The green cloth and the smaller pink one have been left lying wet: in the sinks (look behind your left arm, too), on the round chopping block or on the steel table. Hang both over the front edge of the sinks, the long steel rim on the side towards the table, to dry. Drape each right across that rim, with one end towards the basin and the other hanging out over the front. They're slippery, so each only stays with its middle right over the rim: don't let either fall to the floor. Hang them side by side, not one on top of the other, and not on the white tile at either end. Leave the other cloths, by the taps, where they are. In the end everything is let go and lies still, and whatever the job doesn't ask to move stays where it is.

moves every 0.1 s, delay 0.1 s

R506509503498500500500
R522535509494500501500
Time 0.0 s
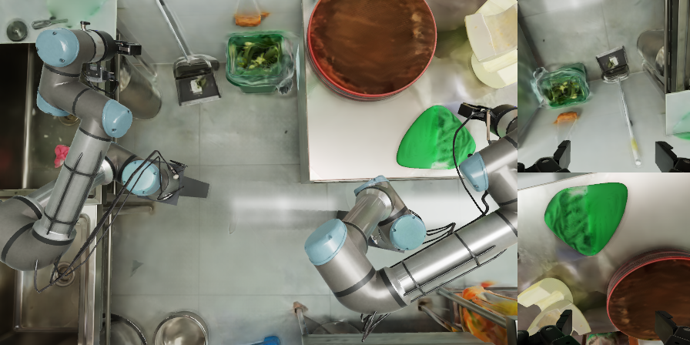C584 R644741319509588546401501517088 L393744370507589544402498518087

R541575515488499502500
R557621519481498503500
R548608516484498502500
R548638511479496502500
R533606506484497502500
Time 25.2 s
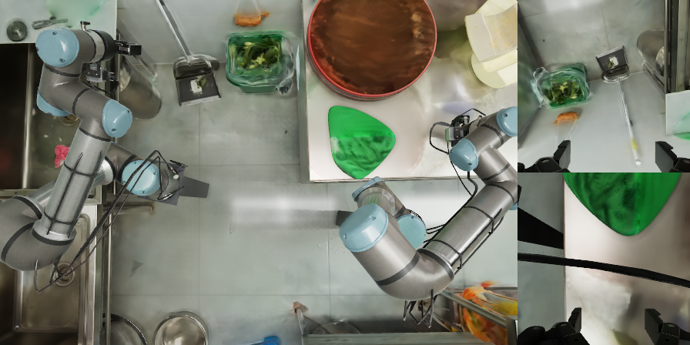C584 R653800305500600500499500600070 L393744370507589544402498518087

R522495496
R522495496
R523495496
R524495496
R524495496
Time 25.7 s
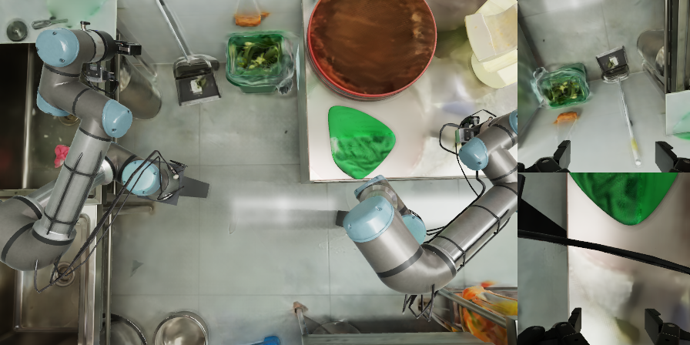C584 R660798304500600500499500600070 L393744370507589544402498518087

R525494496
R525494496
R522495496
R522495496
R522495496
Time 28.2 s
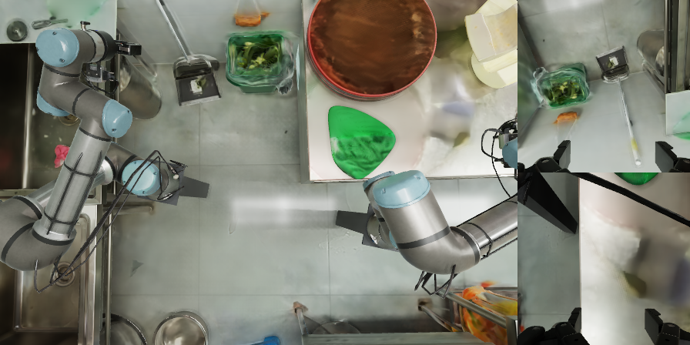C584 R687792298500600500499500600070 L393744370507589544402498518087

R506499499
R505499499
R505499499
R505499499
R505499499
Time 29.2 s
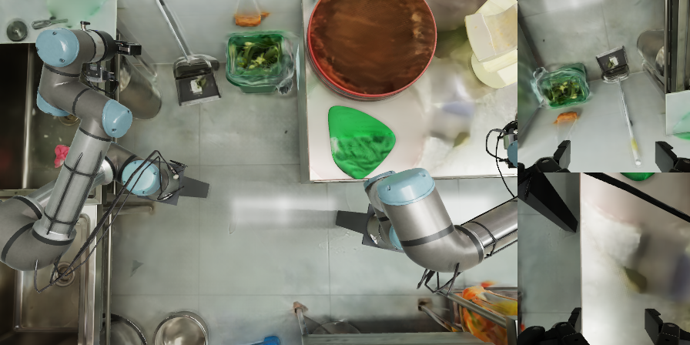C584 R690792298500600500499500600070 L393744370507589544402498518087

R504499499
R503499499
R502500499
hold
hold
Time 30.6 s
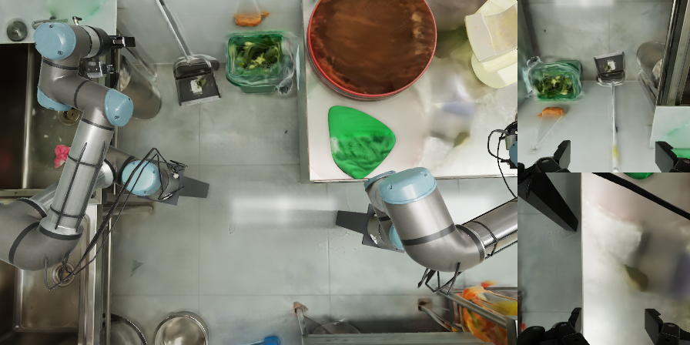C584 R691792297500600500498500600070 L385749374502591542400504496087

L407551516493439486500
L395558509493433485500
L383565500494428484500
L408552496495444488500
L401556486496441488500
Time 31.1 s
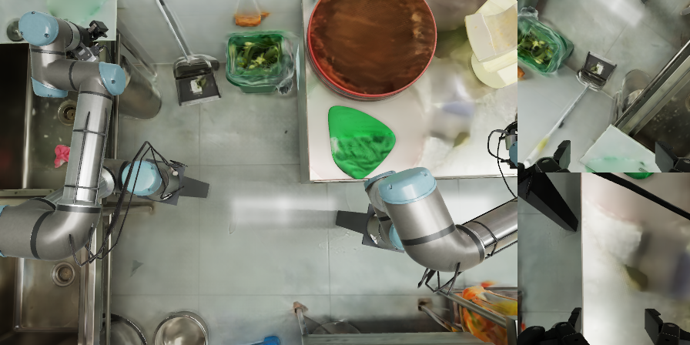C584 R691792297500600500498500600070 L357764380491594532424514437087

L395560475496437487500
L382569461496429486500
L405556465497443489500
L400562452498438488500
L399566439498435488500
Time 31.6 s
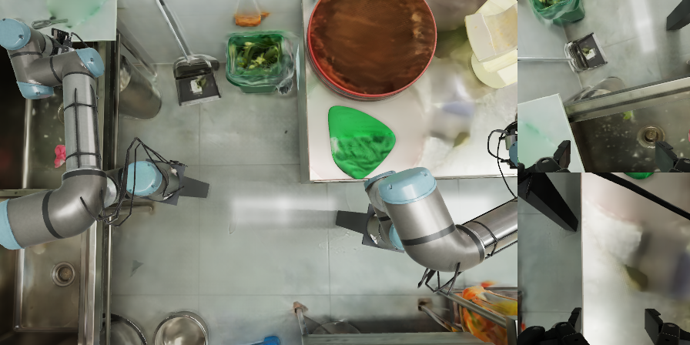C584 R691792297500600500498500600070 L326782374487597520480517404087

L421553449498448491500
L417560435498443490500
L417564423498440490500
L435552435499452492500
L434557423499447492500
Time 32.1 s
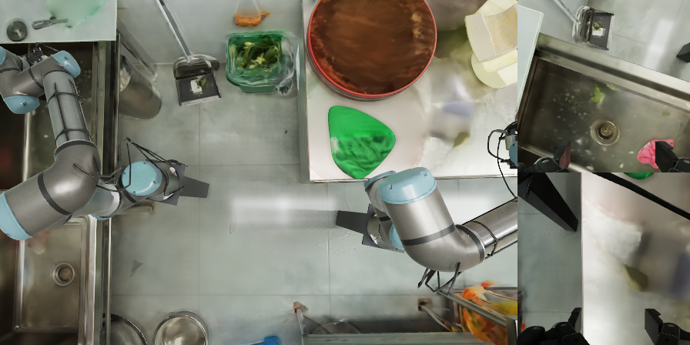C584 R691792297500600500498500600070 L299799358488599510539514409087

L437560414499444492500
L439564403499440491500
L454551421499453493500
L460551418499453493500
L467548420499456493500
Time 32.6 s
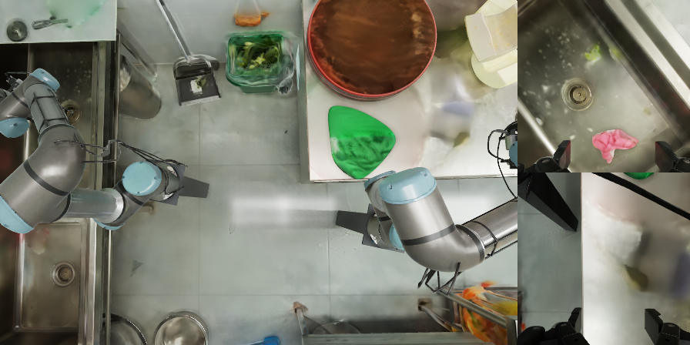C584 R691792297500600500499500600070 L279816334493600503583507444087

L471548420499457494500
L477544424500460494500
L483538435500466495500
L489528451500474496500
L493519468500483498500
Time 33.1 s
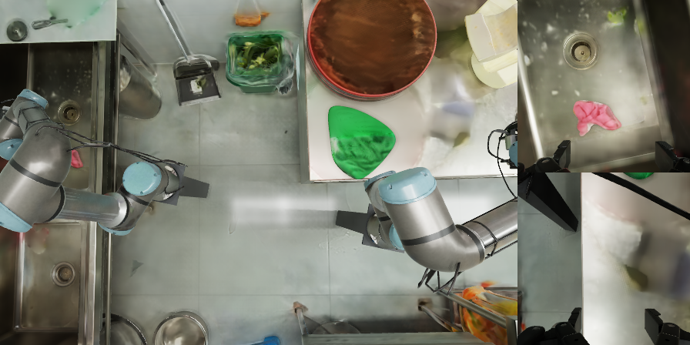C584 R691792297500600500499500600070 L270829312498600500599502483087

L497511481500490499500
L498506490500495499500
L500503495
L500502498
hold
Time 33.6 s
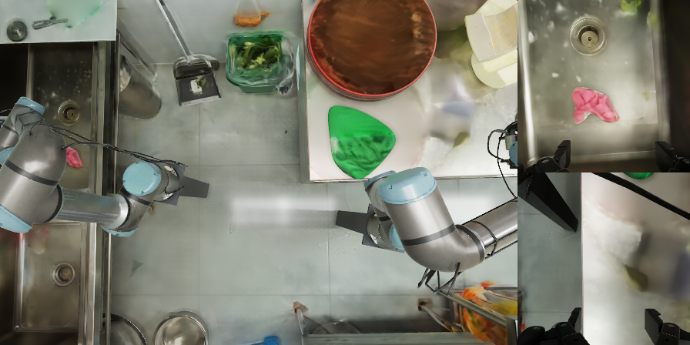C584 R691792297500600500499500600070 L269833306500600500600500494087

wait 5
L497505501
L489521504
L477545507500499501500
L467573509500498501500
L461600509500496501500
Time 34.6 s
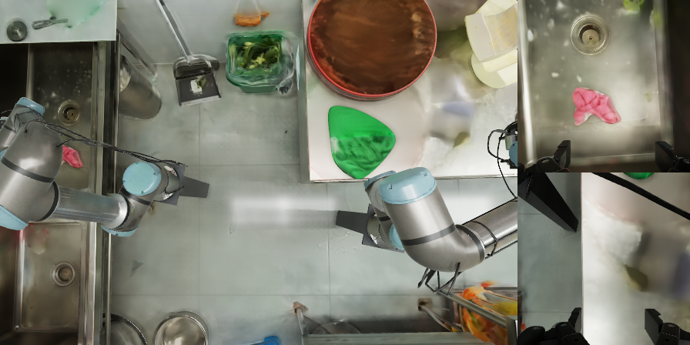C584 R691792297500600500499500600070 L267836306501600500600499495087

L460622507500496500500
L470600505500496500500
L476606501500496500500
L483605498500496500500
L489601496500497500500
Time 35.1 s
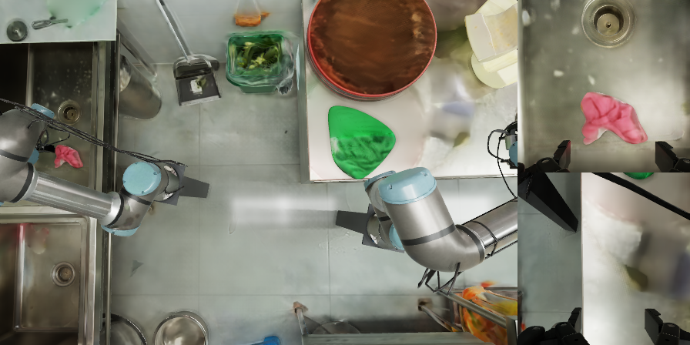C584 R691792297500600500499500600070 L256868309500600500600500499087

L493585496
L497559496
L499536497
L500519498
L500509499
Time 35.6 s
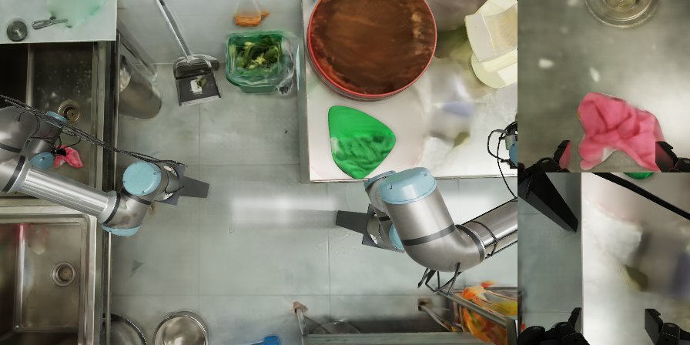C584 R691792297500600500499500600070 L254891308500600500600500501087

L500504500
hold
hold
hold
hold
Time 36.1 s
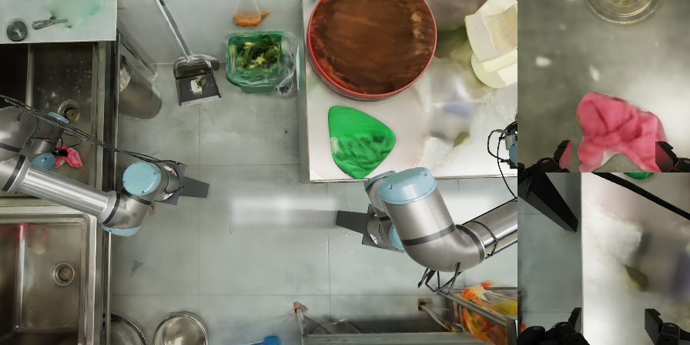C584 R691792297500600500499500600070 L254893308500600500600500501087

hold
L500500500500500500478
L500501500500500500478
L500502500500500500478
L499503500
L499503500500500500492
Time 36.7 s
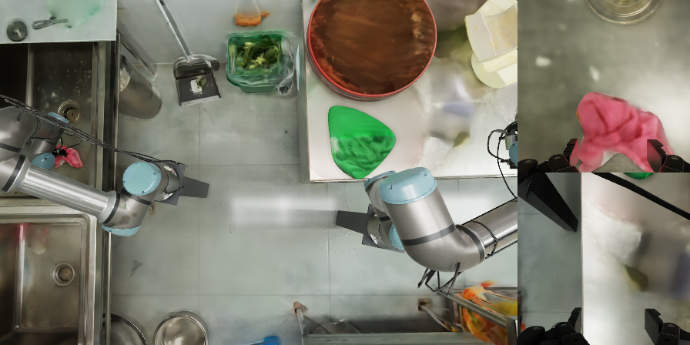C584 R691792297500600500499500600070 L254893308500600500600500501070

L499504501
L500505501
L500504501
L500505500
L500505500
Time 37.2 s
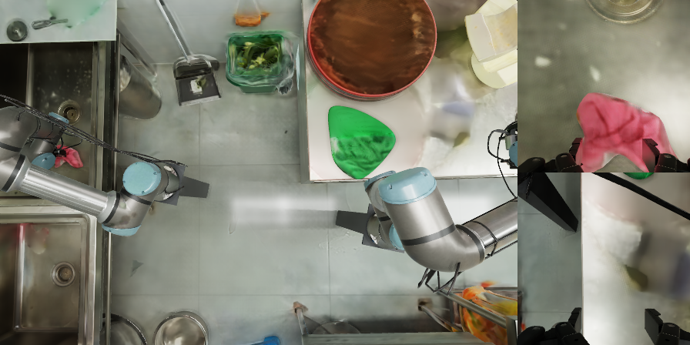C584 R691792297500600500499500600070 L253894308500600500600500501065

L500505500
L499505500
L499505501499501500500
L499505501
L500505501
